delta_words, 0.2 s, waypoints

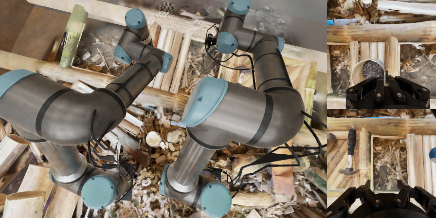R 264 827 510, 1 100 3, -96 0 26, 87. L -94 852 495, 7 99 8, -96 5 26, 6. Camera 1068, -2 97 23, 100 2 0

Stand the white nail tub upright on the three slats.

R right 0 open 1 L right 15 down 27 near 9 close 6
